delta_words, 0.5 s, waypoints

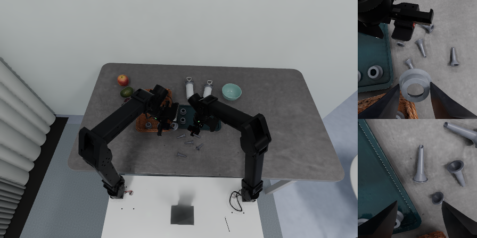R 88 878 505, -18 98 9, -44 0 -90, 48. L -24 772 459, 49 87 3, -21 15 -97, 31. Camera 953, 1 84 54, 100 -1 0

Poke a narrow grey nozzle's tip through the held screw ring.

R right 6 down 3 near 5 tipnear 1 cw 1 tipright 1 open 1 L right 1 near 2 tipnear 1 close 31
